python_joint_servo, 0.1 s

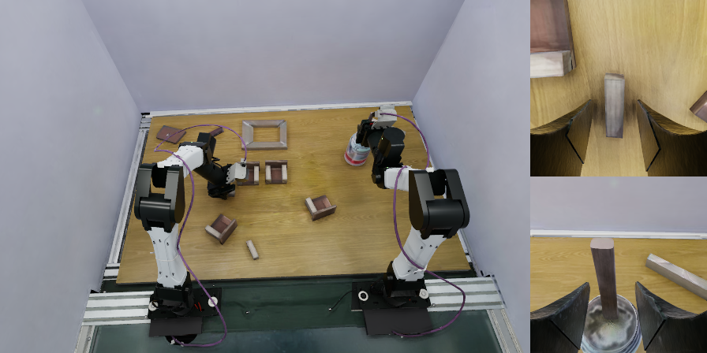R joints 0 104 50 51 -3 0, 520 -301 169, 100 3 -7, 4 -100 1, 46. L joints -10 118 81 -50 31 84, 370 189 20, -4 -52 -85, -100 6 1, 44. Camera -171 49 970, 53 0 -85, -4 -100 -2
right.servo_j([-0.002, 1.810, 0.878, 0.883, -0.045, -0.002])
right.gripper.move(0.046)
left.servo_j([-0.178, 2.056, 1.408, -0.870, 0.538, 1.464])
left.gripper.move(0.044)

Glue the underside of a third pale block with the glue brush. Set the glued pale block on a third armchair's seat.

left.servo_j([-0.180, 2.057, 1.409, -0.869, 0.539, 1.457])
